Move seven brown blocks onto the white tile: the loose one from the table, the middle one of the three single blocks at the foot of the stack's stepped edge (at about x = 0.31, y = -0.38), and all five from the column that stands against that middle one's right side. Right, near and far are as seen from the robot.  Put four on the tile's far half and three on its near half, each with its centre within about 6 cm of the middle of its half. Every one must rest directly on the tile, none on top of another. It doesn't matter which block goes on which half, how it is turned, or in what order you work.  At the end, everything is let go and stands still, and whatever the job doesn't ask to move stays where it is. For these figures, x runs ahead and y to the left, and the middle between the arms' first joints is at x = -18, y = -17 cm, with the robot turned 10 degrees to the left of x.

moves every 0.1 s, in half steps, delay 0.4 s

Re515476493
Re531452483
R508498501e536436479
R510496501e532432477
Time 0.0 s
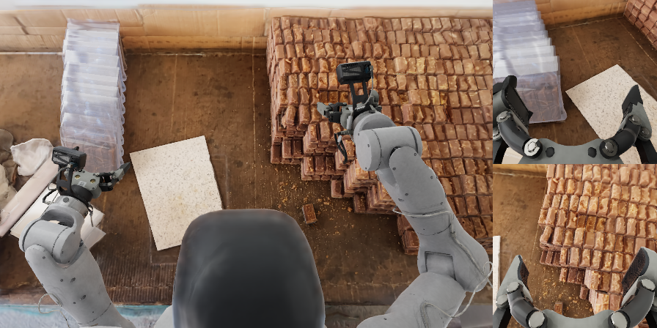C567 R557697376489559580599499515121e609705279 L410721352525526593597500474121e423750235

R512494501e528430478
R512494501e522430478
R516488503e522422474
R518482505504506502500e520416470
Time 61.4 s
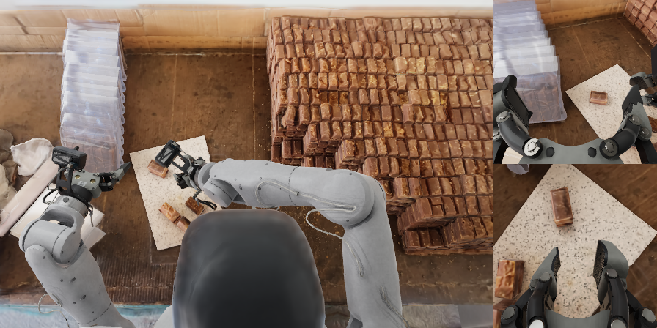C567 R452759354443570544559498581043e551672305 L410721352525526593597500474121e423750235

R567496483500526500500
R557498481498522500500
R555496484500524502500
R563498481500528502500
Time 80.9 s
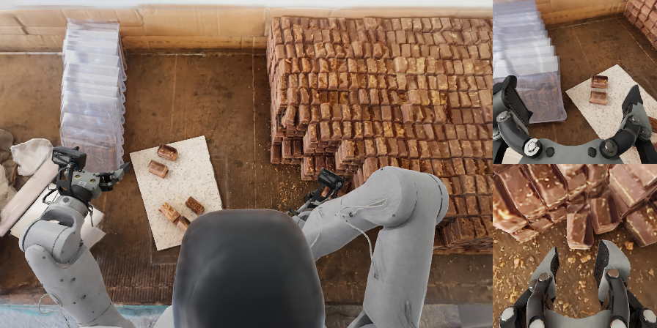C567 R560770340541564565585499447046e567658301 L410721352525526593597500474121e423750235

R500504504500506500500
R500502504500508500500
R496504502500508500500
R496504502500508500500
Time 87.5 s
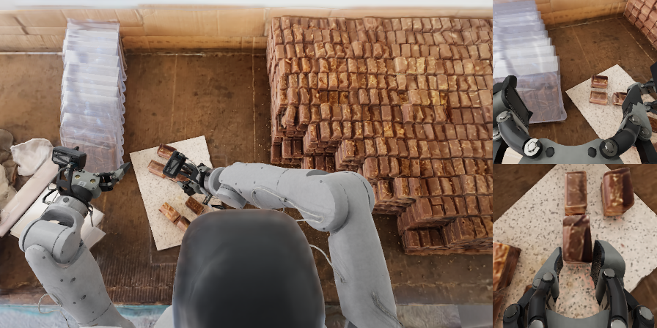C567 R450767352431565534543498590036e540669303 L410721352525526593597500474121e423750235

R498508500e512518505
hold
hold
hold
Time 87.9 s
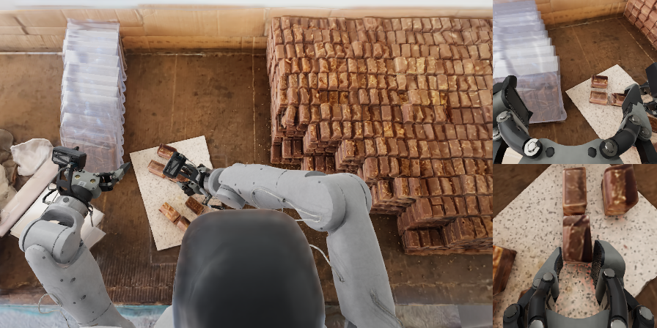C567 R449770352431564533542498591036e540672304 L410721352525526593597500474121e423750235

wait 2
R502502500500498498514
R502502500500498498510
R500502500500500500507
hold
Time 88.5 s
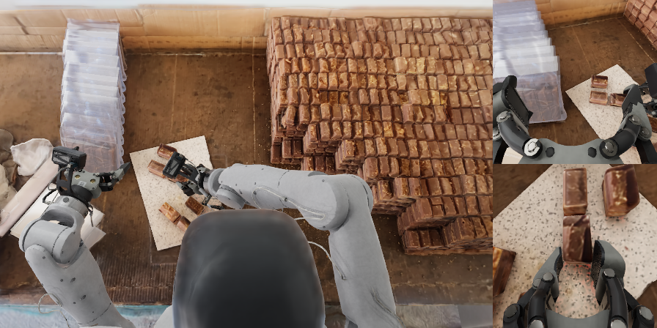C567 R449770353431564534543499590036e542674304 L410721352525526593597500474121e423750235

hold
hold
R508476497
R517456493
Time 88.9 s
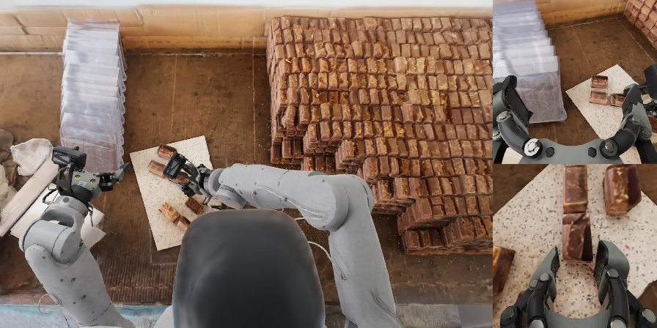C567 R449770352431564533542499591045e542673304 L410721352525526593597500474121e423750235

R541436491500508500500
R561430487500516500500
R571452486500522502500e568450493
R573478486500528502500e564474495
R559496485498524502500
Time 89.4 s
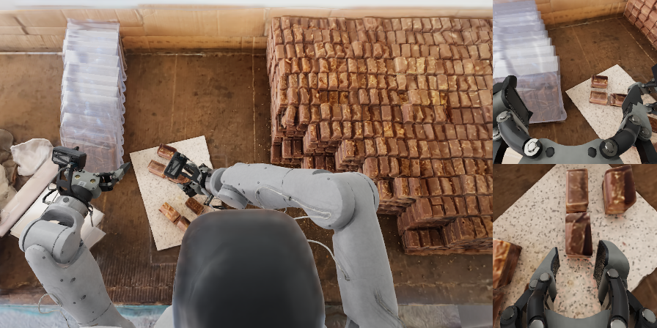C567 R453764351432565534544499590045e546668304 L410721352525526593597500474121e423750235

R555496486498522502500
R565496487500526500500
R555496488498522500500
R555496486498522500500
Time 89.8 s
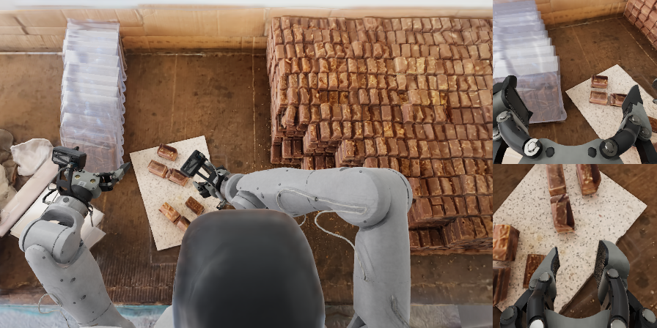C567 R467759348438564546559498581045e557660302 L410721352525526593597500474121e423750235

R565494489500528502500
R555496486500522502500
R555498486498522502500
R565500487498526500500
